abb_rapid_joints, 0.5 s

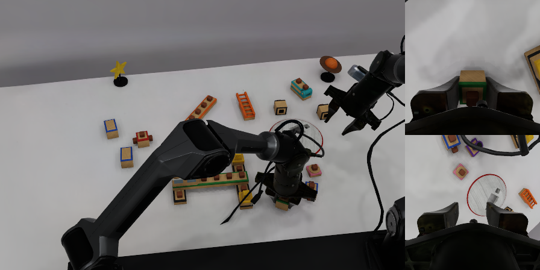R joints -7 99 -55 25 42 17, 334 -270 155, 20 26 -94, 60 73 33, 44. L joints -68 142 -99 9 46 -43, 215 -125 26, 14 -9 -99, 50 86 0, 31. Camera -489 151 1047, 68 -7 -73, -11 -99 0
T_ROB_R: MoveAbsJ [-7.4,98.8,-54.7,25.2,42.2,16.8], vmax, fine, tool0;
T_ROB_R: g_MoveTo 43.7;
T_ROB_L: MoveAbsJ [-67.5,141.8,-99.3,9.3,46.2,-43.0], vmax, fine, tool0;
T_ROB_L: g_MoveTo 31.0;

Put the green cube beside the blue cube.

T_ROB_R: g_MoveTo 43.9;
T_ROB_L: MoveAbsJ [-67.6,142.4,-99.5,10.3,45.5,-44.0], vmax, fine, tool0;
T_ROB_L: g_MoveTo 0.0;
